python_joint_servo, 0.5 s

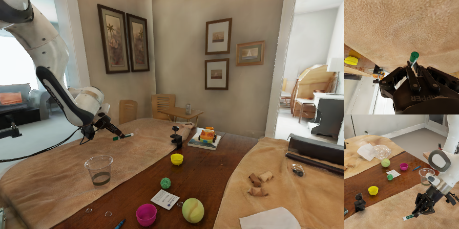R joints 54 33 -18 -115 -83 161 119, 558 381 79, 66 -4 -75, 1 100 -5, 16. Camera 204 -449 435, 63 73 -27, 75 -66 -1
arm.servo_j([0.936, 0.569, -0.311, -2.006, -1.456, 2.811, 2.073])
arm.gripper.move(0.016)

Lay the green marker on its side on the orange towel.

arm.servo_j([0.995, 0.641, -0.334, -1.968, -1.594, 2.783, 2.330])
arm.gripper.move(0.000)
